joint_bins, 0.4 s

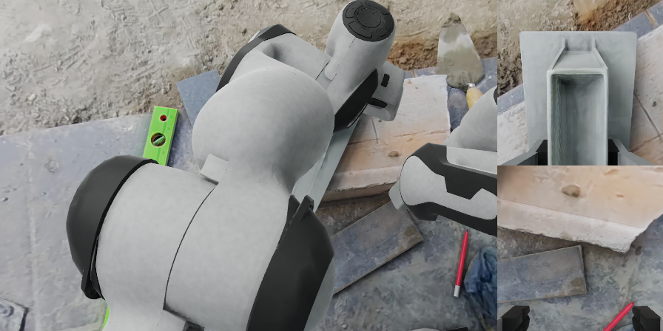R joints 0 -14 -14 -170 2 146 21, 281 -257 135, -17 11 -98, 16 -98 -14, 78. L joints -18 23 -17 -122 13 145 32, 475 -123 140, 2 0 -100, -51 -86 -1, 30. Camera 105 96 1059, 29 -5 -96, -17 -99 0

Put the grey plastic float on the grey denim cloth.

128 128 128 128 128 128 128 255 143 116 129 110 123 135 157 75
